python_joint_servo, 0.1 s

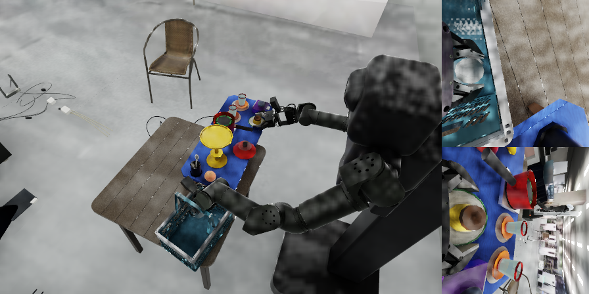R joints 13 -23 -5 -97 -19 16 13, 495 -334 149, 91 18 -37, 20 -98 1, 95. L joints -44 23 -46 -53 35 57 -10, 575 239 54, 34 -15 -93, -38 -92 0, 52. Camera 228 750 1192, 26 -60 -75, -92 -39 0
right.servo_j([0.221, -0.393, -0.086, -1.687, -0.338, 0.287, 0.231])
right.gripper.move(0.095)
left.servo_j([-0.762, 0.394, -0.807, -0.921, 0.610, 0.996, -0.170])
left.gripper.move(0.052)

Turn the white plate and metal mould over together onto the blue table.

right.servo_j([0.215, -0.392, -0.079, -1.669, -0.334, 0.275, 0.232])
right.gripper.move(0.054)
left.gripper.move(0.011)
